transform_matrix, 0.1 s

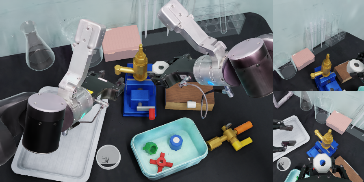R 535 -65 215, 56 45 -70, 62 -78 0, 39. L 536 52 206, 67 -45 -58, -56 -83 0, 40. Camera 98 59 852, 52 -8 -85, -15 -99 0
right matrix: 0.547 0.624 0.558 0.535 0.433 -0.781 0.450 -0.065 0.717 -0.005 -0.697 0.215; gripper: 0.039
left matrix: 0.487 -0.557 0.672 0.536 -0.323 -0.830 -0.454 0.052 0.811 0.004 -0.585 0.206; gripper: 0.040

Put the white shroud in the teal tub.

right matrix: 0.566 0.598 0.568 0.517 0.414 -0.802 0.431 -0.073 0.713 -0.008 -0.701 0.199; gripper: 0.025
left matrix: 0.493 -0.556 0.669 0.550 -0.331 -0.831 -0.447 0.034 0.804 -0.001 -0.594 0.208; gripper: 0.041
